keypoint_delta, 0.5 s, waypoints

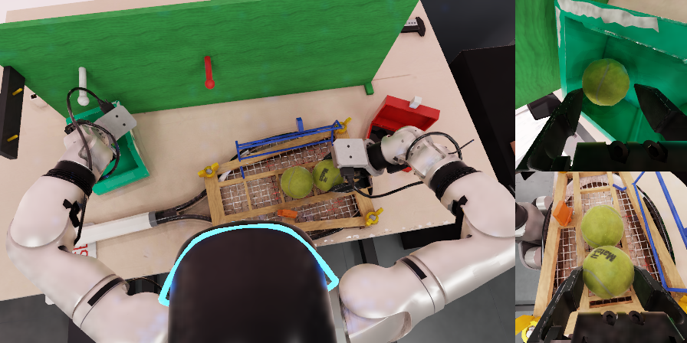R 149 627 198, -66 75 -8, -11 2 99, 59. L -343 637 284, -29 84 46, 57 54 -62, 67. Camera 692, 0 95 31, 100 0 0

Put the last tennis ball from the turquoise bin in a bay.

R502503500501501484498500517 L493515509498497501502503495
